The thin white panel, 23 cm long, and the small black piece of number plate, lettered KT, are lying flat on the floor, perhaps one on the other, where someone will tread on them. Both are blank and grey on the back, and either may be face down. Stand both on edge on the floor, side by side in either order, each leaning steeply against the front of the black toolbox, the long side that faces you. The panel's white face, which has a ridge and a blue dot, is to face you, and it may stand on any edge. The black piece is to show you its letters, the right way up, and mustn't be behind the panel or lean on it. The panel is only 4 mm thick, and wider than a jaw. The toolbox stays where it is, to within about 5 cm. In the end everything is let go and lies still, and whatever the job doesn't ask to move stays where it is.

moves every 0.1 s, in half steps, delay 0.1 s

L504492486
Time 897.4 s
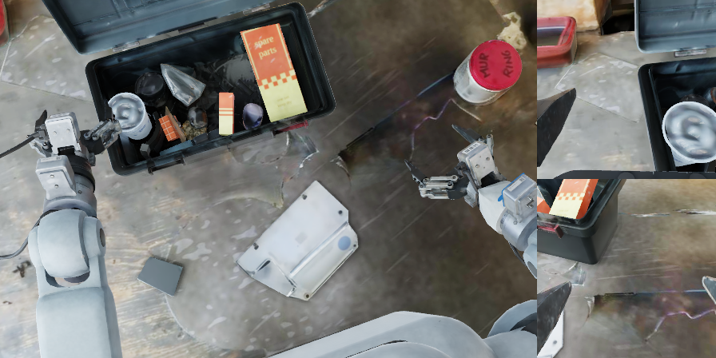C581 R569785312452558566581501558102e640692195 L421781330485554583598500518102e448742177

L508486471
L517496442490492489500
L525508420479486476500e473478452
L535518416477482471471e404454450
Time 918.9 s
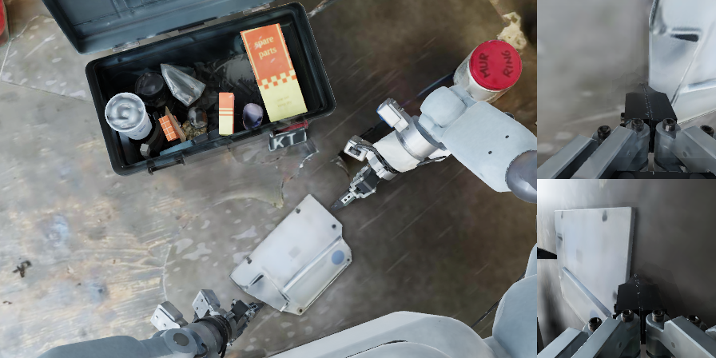C581 R534841289437559450533579551000e604725276 L500842244548584527547450573000e401713214

R502504501 L498504499
R502504501 L498504499
R502504501 L498504499
R502504499 L498504499
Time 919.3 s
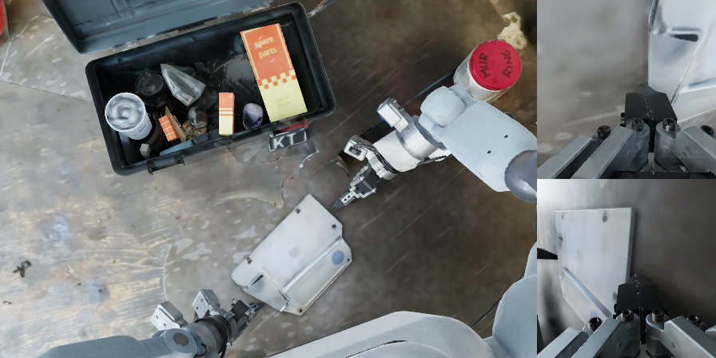C581 R534841289436559450533579551000e604725276 L500842244548583527547450573000e401713214

R502504499 L498504499
L498504499
L498504499
L498504499
L498504499
L498504499
L498504499
L498504499
R498498493501502498500 L503500505
R495494488 L506498510
R490494483 L508498510
R489496480 L507500512
R490496485 L506500510e503508488
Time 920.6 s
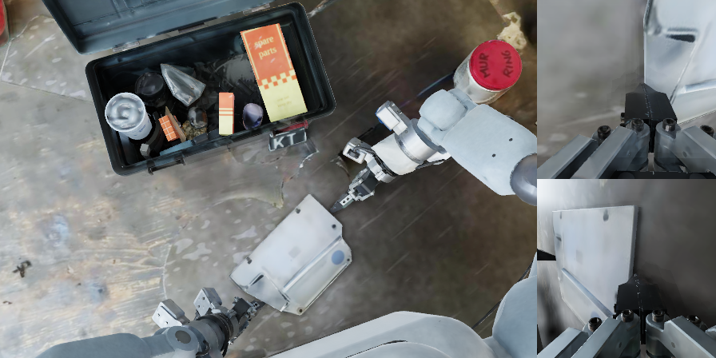C581 R533841288437560451535578551000e606725275 L501842245548584527547450573000e402714214

R491496487 L502502507e502506484
R493496488 L501500504
R491496487 L501500504
R491496487 L501500504
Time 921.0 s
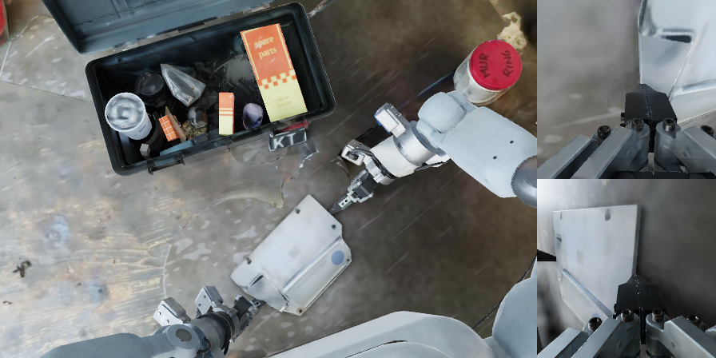C581 R533841287437561452535578552000e607725274 L501842246548584527547450573000e402714213

R491494487e500494508 L501500504
R491492487e502494509 L501500504
R493490486497498503500 L501500504
R491482485492498506500 L501500504
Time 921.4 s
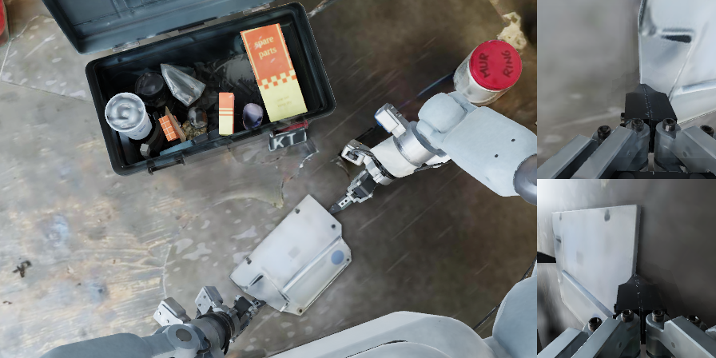C581 R533841287437561452536578552000e607724275 L501842246548584527547450573000e402714213

R491476485490498508500 L501500504e501506488
R487466486487498509500 L501500504e502506486
R485458488485500510500 L501500504
R483442485482500514514 L501500504
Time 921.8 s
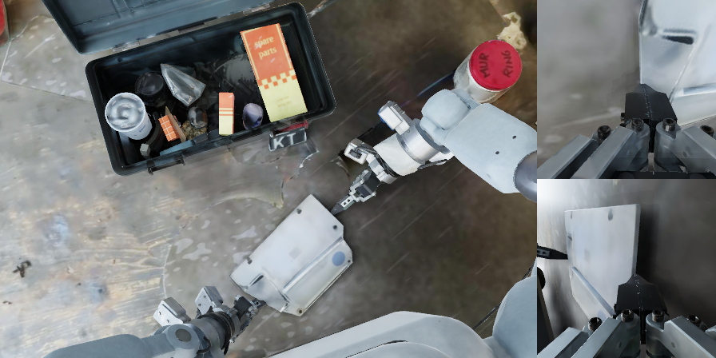C581 R533838287435556449533582547000e607723276 L501842246548584527547450573000e402715211

R482428481481498516509 L501500504
R476406467479498517512e528472512 L501500504
R466390456476498519507e539464510 L501500504
R464398441477494517511 L501500504
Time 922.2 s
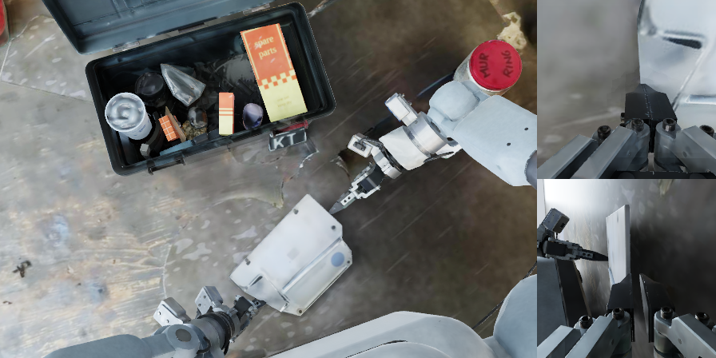C581 R531823285430544444527589536010e611719278 L501842246548584527547450573000e402715211

R461410438480496513508 L501500504
R462422438485496510505 L501500504
R468432440490496508500 L501500504
R476448450492496506507e523472508 L501500504
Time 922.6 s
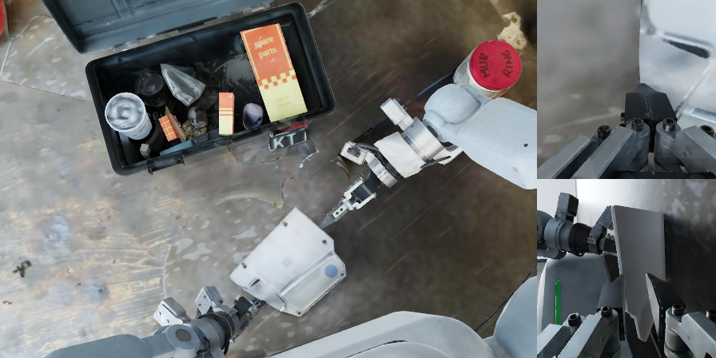C581 R525806277428532439520594527019e618714277 L501842246548584527547450573000e402715211

R483458462494498507507e512472516 L501502504
R487462472497498503511 L501502504
R482460473497498503508 L501500502
R480462474499498502511
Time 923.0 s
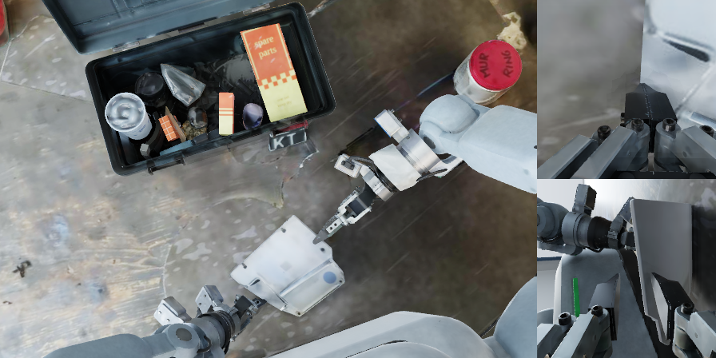C581 R522800270428530438518595524028e622709278 L501842246548584527547450573000e402715211

R483468479502500501507e514472510
R489484489514500493500e524458511
R494500490527498484500
R492502492534498480492
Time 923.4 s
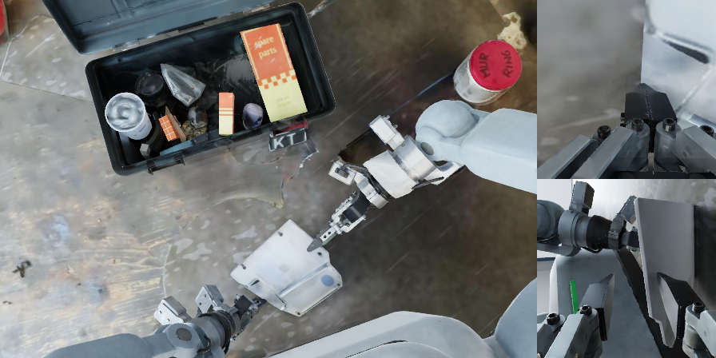C581 R520799268430540441524591533037e626704279 L501842246548584527547450573000e402715211

R490504491539498477492
R488504491542498476483e525460498
R489504489542498474487e518466503
R491498487524496488474 Le501502490
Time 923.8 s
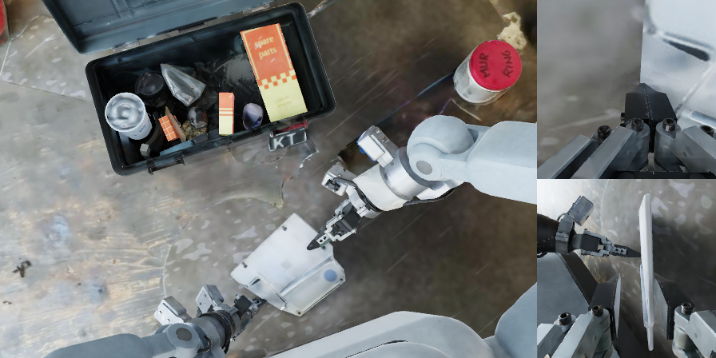C581 R521805270442570459542569559024e632697277 L501842246548584527547450573000e402715211

R488492484503496503479 Le501502490
R497502495498498501490
R499500498e493490519
R497498495e493488517
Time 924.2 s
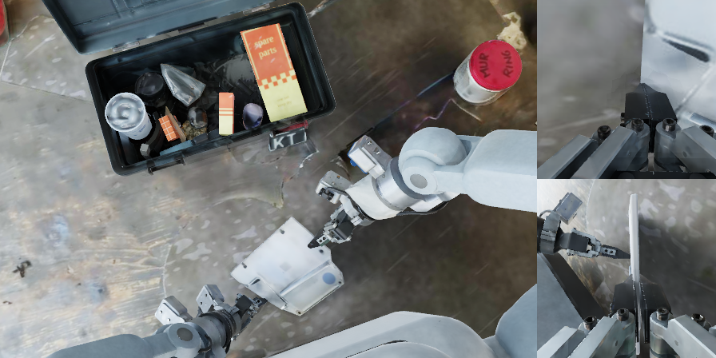C581 R520805269444574463543564564004e633695278 L502842246547584527547450573000e402715210

R498498493
R498498493
R500498494
R499498496
R499498496
R499498496
R499498496
R499498496
hold
R498484499 L491490494
R497468503 L482478489
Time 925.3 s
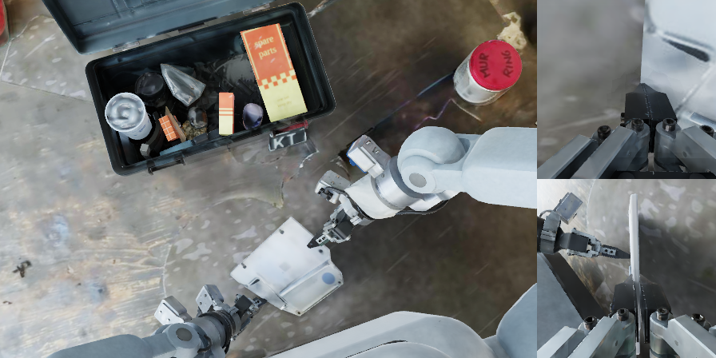C581 R520805268445574462543564563004e632694280 L501842246547584527547450573000e401714209

R474444528512488501497 L456458480
R451428551522476502497 L435444471
R421432566528468503497e441472582 L417444462
R411448570529464501497e407450616 L418446460
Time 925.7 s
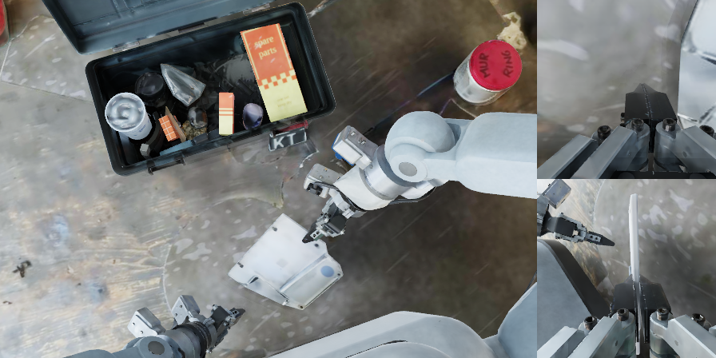C581 R515795272450578461535559573004e628691285 L489834240547584527547451573000e394705203

R414466568529460499497 L413454461500500500540e463422430
R419478574530462497497 L415460463500500500540e471426428
R416486575526462496497e359432595 L429466471501498498540
R416488577524460496497e351432579 L440472476501498498533
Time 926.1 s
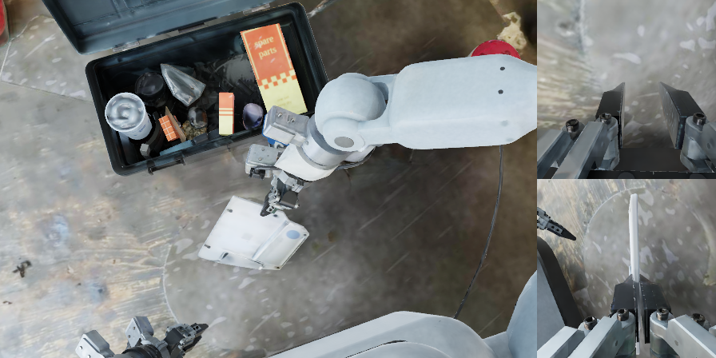C581 R497789282462585463512545589004e606682306 L470826232547584526547451573033e386689190

R415496585524460496497 L463482484502500499521
R415502585521462497497 L477488494502500501511
R418508582519466497497 L494494498
R425512581517470498497e361456511 L499496502
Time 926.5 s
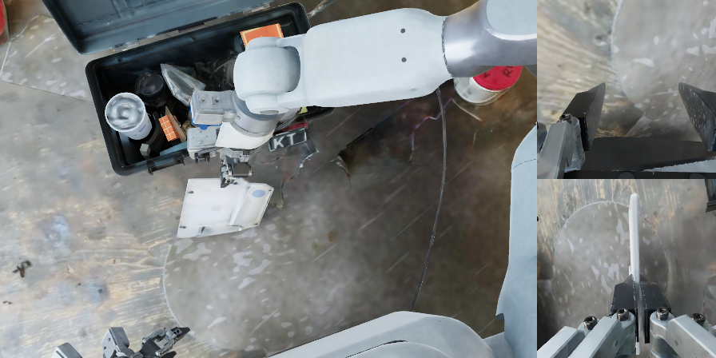C581 R481789295476590465485532594004e576673317 L463823228547584527547451573059e384683185

R441516573511480499497e388466501 L505496503
R462520573509488498497 L505496503
R477518554506496500497 L505496503
R483512533 L503498503
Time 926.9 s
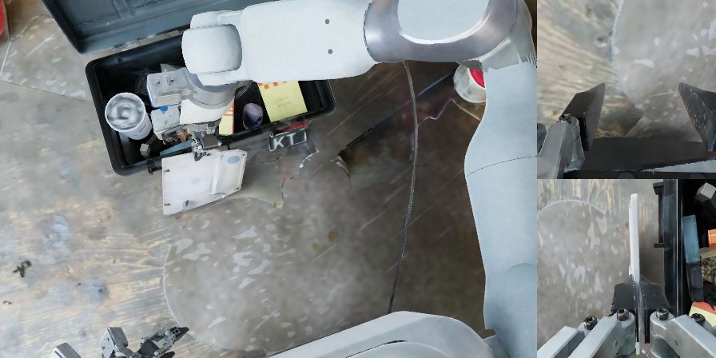C581 R471793307482593468472526592004e556668318 L463823228547584527547451573060e384682185

R490506514 L504498501
R494502509
R493498502
R493496502
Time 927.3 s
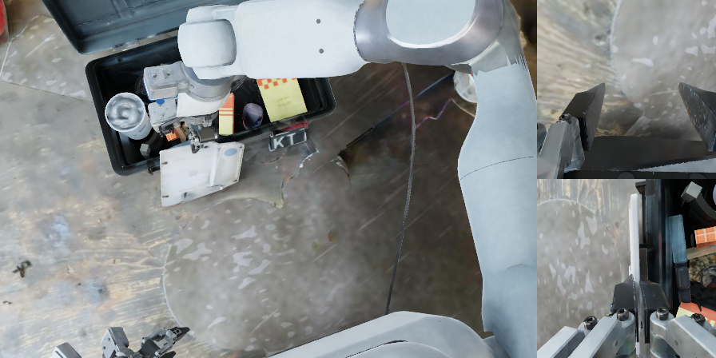C581 R470795309482593468472526592004e554669317 L463822228547584527547450573060e384682185

R493496502
R493496502
R495496503
R498498501
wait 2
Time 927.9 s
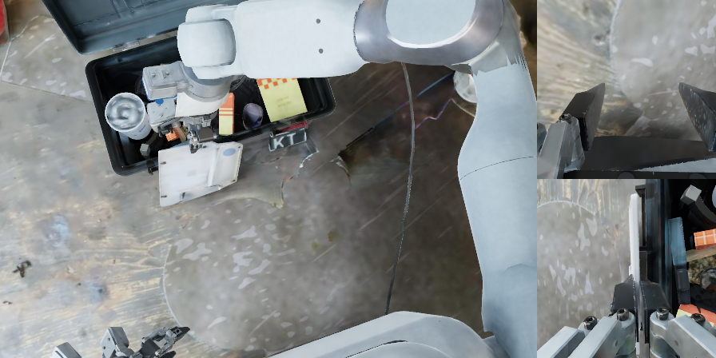C581 R469794309482593468472526592004e553670317 L463822228547584527547450573060e384682185

hold
R498502508
R494506513
R497508510
R502510501
R503508497
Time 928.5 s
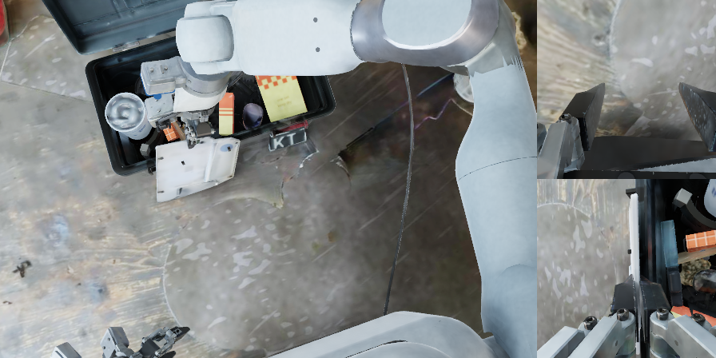C581 R468795311481593469472525593004e553670317 L463822228547584527547450573060e384682185

R503506497
R502504499501500498514
R504504499501500498510e492494500
R504504499500500500507
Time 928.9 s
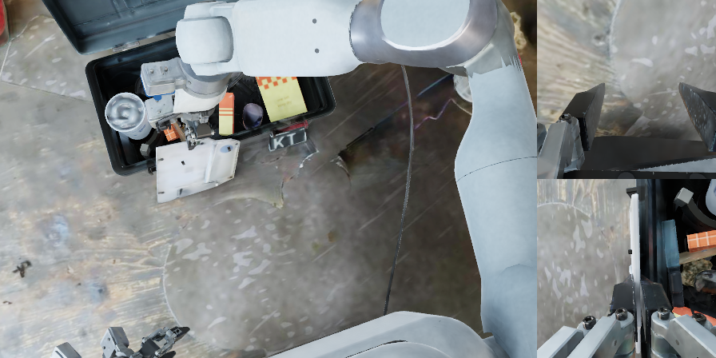C581 R468796311481593469472526592009e552671317 L463822228547584527547450573060e384682185

R503502503
hold
hold
hold
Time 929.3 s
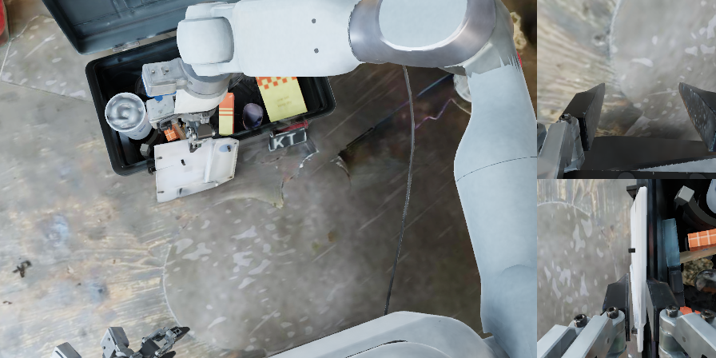C581 R468796311481593469472525593013e552670317 L463822228547584527547450573060e384682185

R502490507498500499500
R503478513496500499500
R503468519
R503464519
R508452517
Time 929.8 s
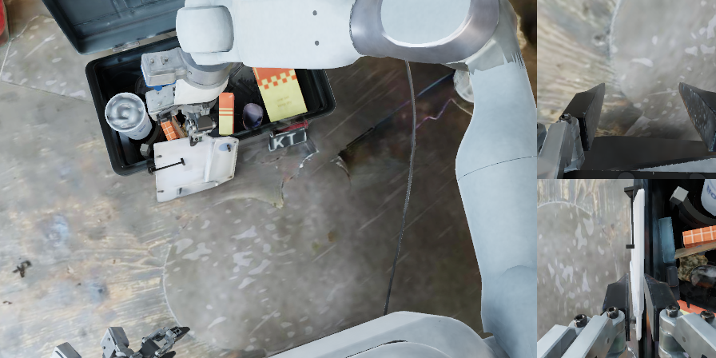C581 R469791313482593468472527592013e553667317 L463822228547584527547450573060e384682185

R509442515
R506426516
R506416516
R521422516499500502540
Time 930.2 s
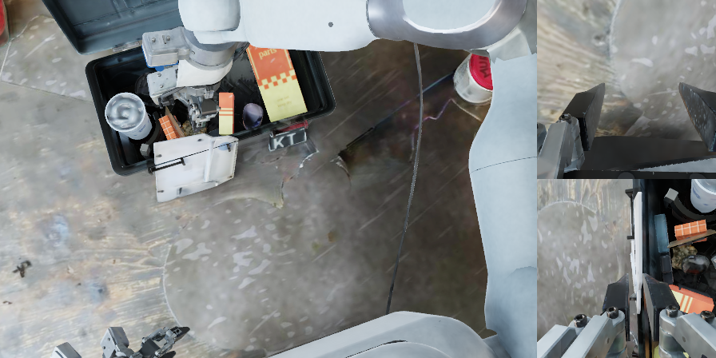C581 R472779317482593468472527592013e557659318 L463822228547584527547450573060e384682185

R539436517500500500540
R554454516498500499536e538446498
R558466515500500500517e536450495
R554480516501500498507
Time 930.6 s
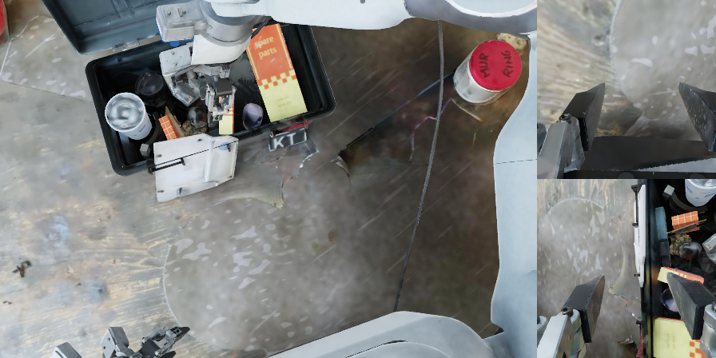C581 R480767320481593467472527592055e564649318 L463822228547584527547450573060e384682185

R539486508
R520494503
R508498500
hold
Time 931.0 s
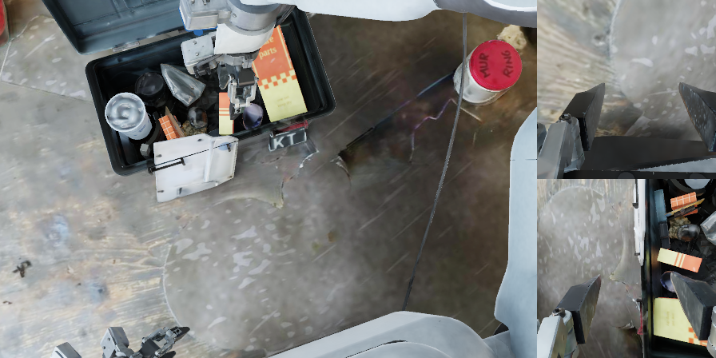C581 R486765323482593467473527592059e569644318 L463822228547584527547450573060e384682185

hold
hold
hold
hold
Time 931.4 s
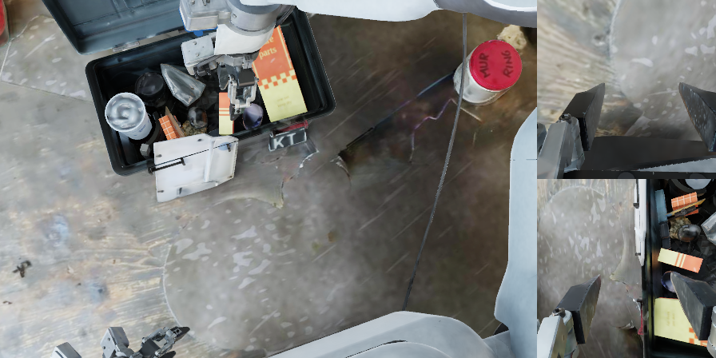C581 R486765322482593467472527592059e569644318 L463822228547584527547450573060e384682185

hold
hold
hold
hold
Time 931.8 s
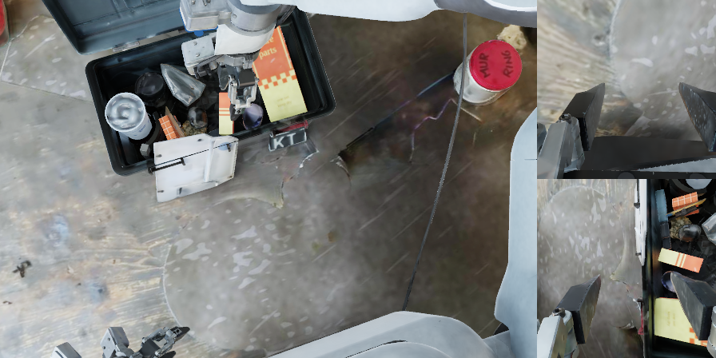C581 R486765322482593467472527592059e569644318 L463822228547584527547450573060e384682185

hold
hold
hold
hold
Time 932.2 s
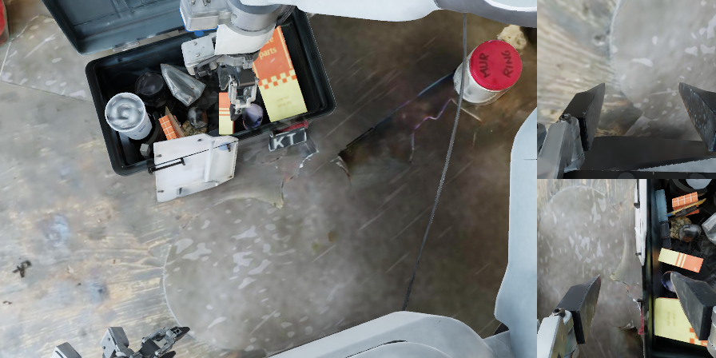C581 R486765322482593467472527592059e569644318 L463822228547584527547450573060e384682185

done
